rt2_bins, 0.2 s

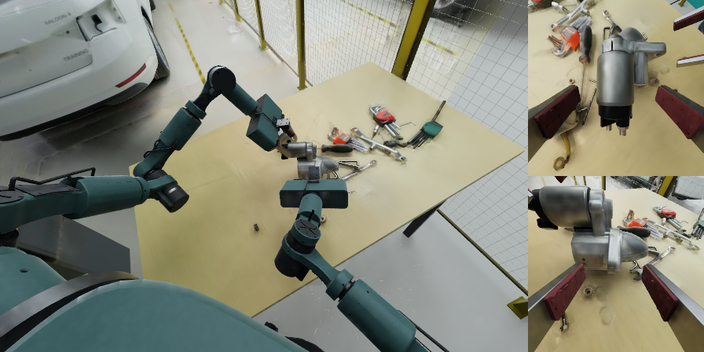R 614 144 96, 80 20 -57, 31 -95 10, 55. L 686 261 127, 17 -55 -82, -95 -30 1, 76. Base. Head 29 56. Camera 249 29 650, 46 38 -80, 45 -88 -16

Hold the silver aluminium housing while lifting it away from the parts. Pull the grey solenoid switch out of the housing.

0 133 129 123 128 128 128 96 129 125 123 127 127 128 35 128 128 128 128 128
